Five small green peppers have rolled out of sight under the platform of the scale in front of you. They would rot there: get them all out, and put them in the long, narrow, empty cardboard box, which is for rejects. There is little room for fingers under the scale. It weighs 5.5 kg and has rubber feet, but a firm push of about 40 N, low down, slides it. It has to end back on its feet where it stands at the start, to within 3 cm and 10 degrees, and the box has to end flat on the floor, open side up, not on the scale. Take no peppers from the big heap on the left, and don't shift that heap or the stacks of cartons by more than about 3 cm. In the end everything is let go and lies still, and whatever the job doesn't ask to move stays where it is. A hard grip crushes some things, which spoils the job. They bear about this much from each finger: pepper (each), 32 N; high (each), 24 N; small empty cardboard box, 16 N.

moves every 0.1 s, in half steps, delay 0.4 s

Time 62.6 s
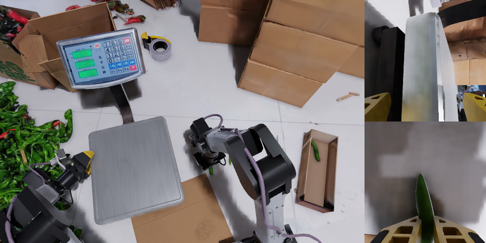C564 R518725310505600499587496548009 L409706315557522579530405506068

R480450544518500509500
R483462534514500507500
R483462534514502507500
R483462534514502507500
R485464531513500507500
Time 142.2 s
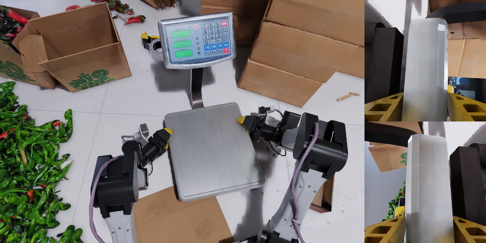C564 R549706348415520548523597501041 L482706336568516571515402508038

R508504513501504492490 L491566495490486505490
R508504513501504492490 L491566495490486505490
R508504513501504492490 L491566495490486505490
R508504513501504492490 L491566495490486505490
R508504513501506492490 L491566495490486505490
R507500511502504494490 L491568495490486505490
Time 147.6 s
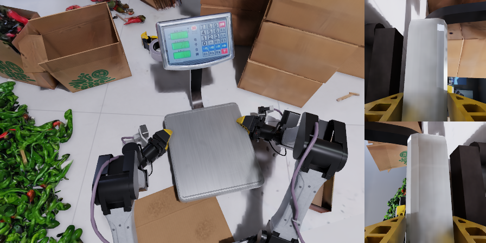C564 R548706348414521547524597501041 L482707336568514572514401506038

R489492483500492511490 L487556493487486508490
R491492484500494511490 L487556493488486509490
R489492483502494511490 L487556495488486509490
R491460490509494512490 L487510502500496511490
R492428499514494514490 L486462510512506513490
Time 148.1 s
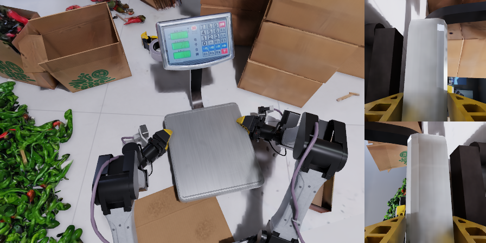C564 R548706348414521547524597501041 L482707336568514572514401506038

R491416501514494514490 L485444514517510512490
R492404504516492514490 L485426518524512515490
R492406506514488515490 L489428517525510513490
R494408506512486515490 L489428517526506511490
R493408508512484515490 L491428518526504511490
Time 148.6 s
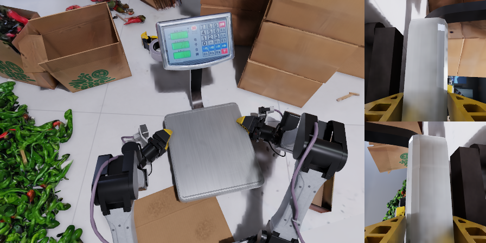C564 R548706348416520550524597502041 L482707336570515570514401507038

R493406508512484515490 L491428518526504511490
R494406511514484515490 L491428520526504511490
R494406511514484515490 L491428520526504511490
R494408511512484515490 L491430520526504509490
R494408511512484515490 L491430518524502509490
R494406511514484515490 L491432518525502507490
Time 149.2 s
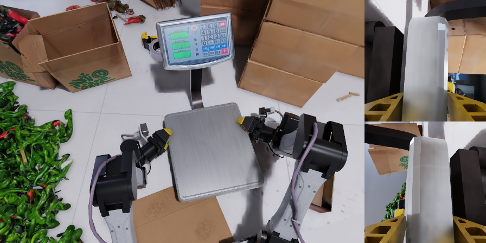C564 R548706348417520552525597503041 L482707336572516568515401507039

R494406511514484515490 L491434518525502507490
R494408511512484515490 L492434516523502506490
R495408509512484515490 L492434516523502506490
R494408511514484514490 L491434518524502504490
R494408511514484515490 L491434518524502504490
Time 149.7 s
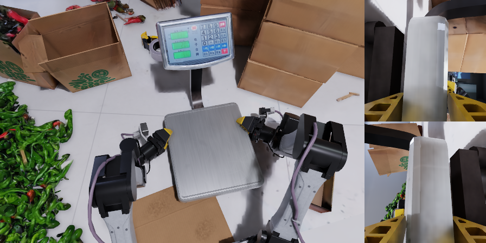C564 R548706348417520552525597503041 L482707336572518567517402508039

R495410509512484515490 L494434517524502504490
R500412506512484513490 L500434513524502504490
R502412507514482514490 L509434512524502504490
R506412508516482514490 L521438507522502504490
R510412508517482512490 L530442504522502504490
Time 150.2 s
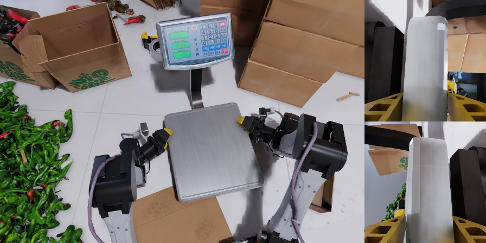C564 R548706348417520553525597502041 L482707336572518567517402507039

R514414507517480512490 L533446501521502506490
R520414509521480514490 L546452497520504505490
R526414509525482513490 L556456492518506504490
R530414511527484514490 L567460490518510504490
R533418510531488515490 L571466485518512504490
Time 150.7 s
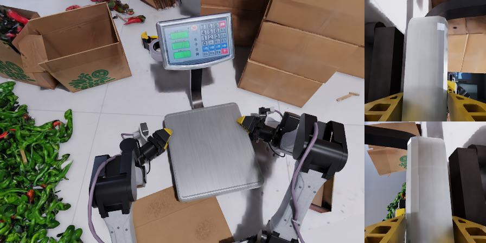C564 R548706348416521550524597499041 L482707336572518567518402507039

R530420506534490518490 L571472479515516505490
R521422507532490522490 L568474482515516505490
R514422507529490525490 L566476483515516505490
R512422508527488527490 L567478484514516503490
R512424508525488526490 L570480483514516503490
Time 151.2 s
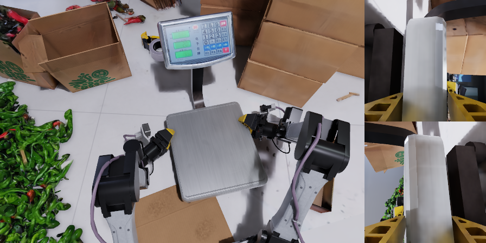C564 R551706349415526546528596497042 L484707336570518569518402507039

R510422512525488524490 L575482486512516502490
R511424510527490527490 L577482487511516504490
R511424510527490527490 L579484486511518504490
R507424509525490526490 L582484489512518502490
R509424510525490526490 L582484489512518502490
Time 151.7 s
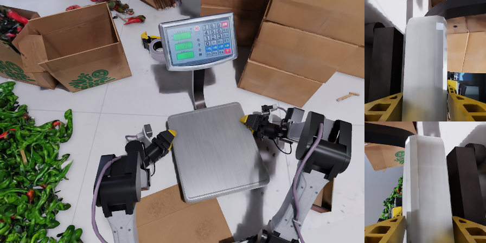C564 R552707348415525546528596499042 L485707335570518569518402507039

R504424512525490526490 L587486493511518504490
R496426516525490526490 L591486496512518502490
R492426516523488525490 L596486500512518502490
R500500500500500500490 L500500500500500500490
R500500500500500500490 L500500500
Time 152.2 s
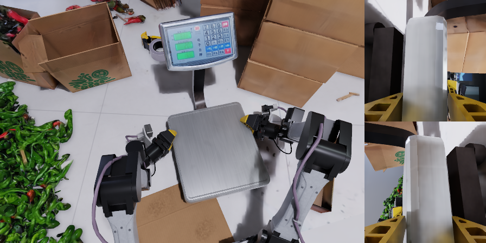C564 R552707348415525546528596500041 L486707335570518569519402506039

R498496499 L507498498
R498496499 L510498497
R498496499 L510498497
R498496499 L510498497
R498496499 L510498497
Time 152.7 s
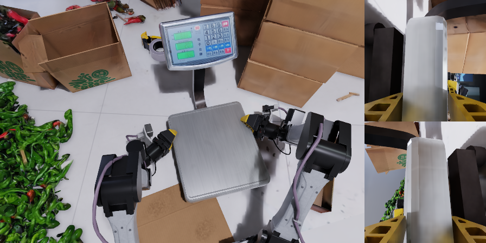C564 R553706349415523548526596501041 L486707335570518569519402506039

R498496499 L507498498
R498496499 L507498498
R498496499 L507498498
R498496499 L507498498
R498496499 L507498498
R499498497 L504528489492498499490
R499500497500500500490 L503556480483496500490
R499502497 L502584471475494499490
R499502497498500499490 L501588468475494499490
R501502496498502499514 L501586468475494499490
R505502498498502499512 L501586468475494499490
R511498498499502497523 L498586470475494499514
R504492484495496509513 L496586471475494499514
R505494474493494513510 L483578475476492502525
R516490474497496514500 L469580480462484493513
R535484474502500513500 L446574485457476491510
R548480473502504513500 L430570488453472488500
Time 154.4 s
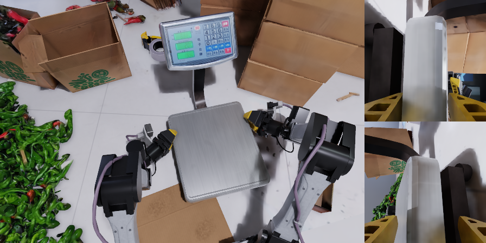C564 R557706352421530553537593502061 L486706335570517569521402502046

R529456466502504513507 L421562491455470488500
R505432462502506511507 L417556494457470489500
R481424459502502513500 L432560493455472488500
R471428451494504517507 L452574485452476487500
R471444445486506521507 L461588478448480486500
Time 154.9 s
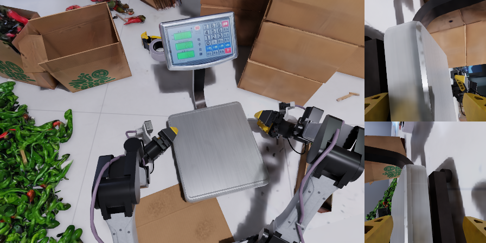C564 R569704351427535558542591499068 L484703336571517568530405493068

R475448440484508522500 L461590478448480486500
R471470451485504524500 L464592476448478484500
R465498462483498530500 L470578464442482484506
R459526466479494535500 L476566449434486483506
R456538467478492537500 L477548441435488485509
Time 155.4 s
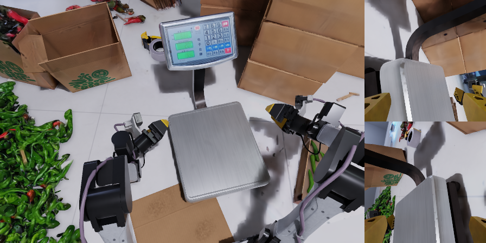C564 R575685348437538567554584503079 L476694340567517572537408487068

R456536467481492536500 L478544437439488487507
R455534467481492536500 L480564438437488486500
R459526473484490533500 L480598444437486481500
R467516484492490527500 L480608448437484481500
R477506492500492519500 L481610451435482481500
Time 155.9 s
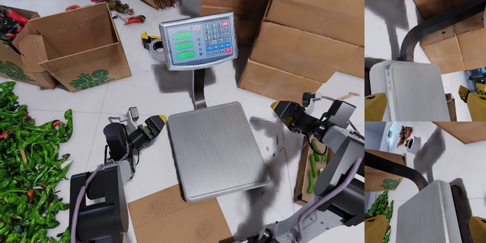C564 R576679346441540570557582502079 L475683338568523569542410489078

R483498494502494513500 L481602453435482481500
R490492499504496506500 L479598457437480481500
R496494501 L478602460437480481500
L479602465437480481500
L478600467438480482500
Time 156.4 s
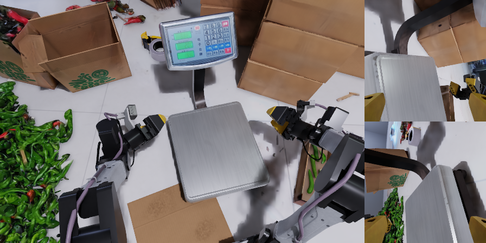C564 R572684342435538566546589494079 L475676334571528565545411490080

L477594470441478481500
L478596473441478481500
L477602475439478480500
L478610477439476480500
L478612477440476478500
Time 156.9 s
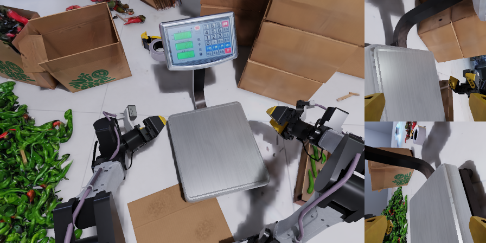C564 R571683342433535566543590496079 L475673331571532562546412492080

L478612477440476478500
L478612477440476478500
L480610478442476479500
L488602481449480482500
L495588479455484482500
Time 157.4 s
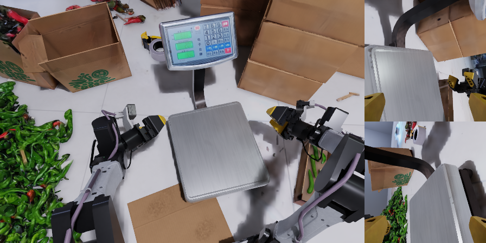C564 R571683342433535566544590496079 L475672330572532562547412491080

L500562483467488484500
L501532490479492488500
L501510496488496492500
L501502498496498494500
hold
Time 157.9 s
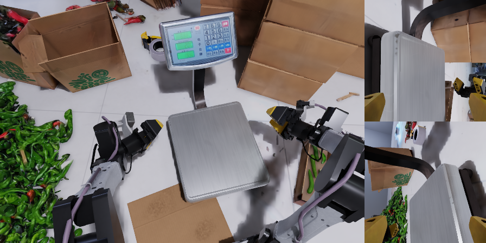C564 R571683342433535566544590496079 L472683328568540561543410511080

hold
hold
hold
hold
hold
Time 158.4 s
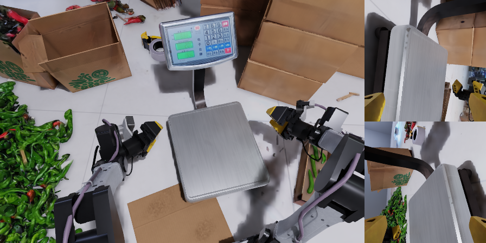C564 R571683342434535566544590496079 L472685327568542560538410519080

hold
hold
hold
hold
hold
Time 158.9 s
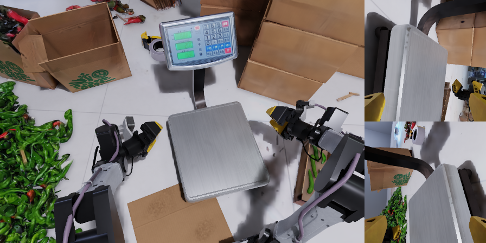C564 R571683342434535566544590496079 L472685327568542560538410519080

hold
hold
hold
hold
hold
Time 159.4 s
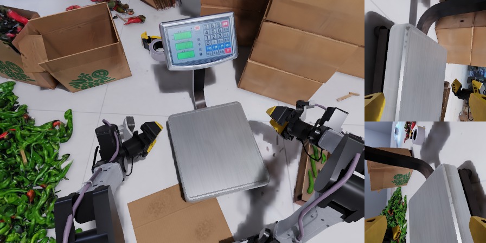C564 R571683342434535566544590496079 L472685327569541560538409519080

hold
hold
hold
hold
hold
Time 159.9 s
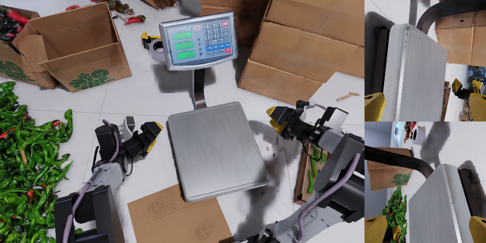C564 R571683342434535566544590496079 L472685327569541560538409518080

done
